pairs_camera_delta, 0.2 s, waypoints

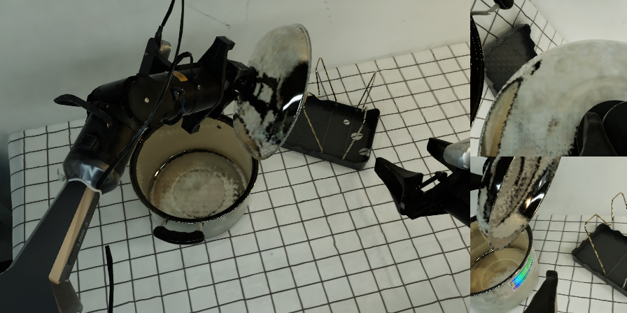R 223 2 569, -44 -47 76, 89 -30 34, 79. L -2 -114 671, 54 -26 80, 38 -77 -51, 36. Camera 816, 0 -49 -87

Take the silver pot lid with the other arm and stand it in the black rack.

R: position x=-55 y=-37 z=-20 rotation rx=-4.1 ry=-3.3 rz=-0.9 grip=-5 | L: position x=+20 y=-9 z=-1 rotation rx=-6.3 ry=+8.9 rz=-12.1 grip=-36
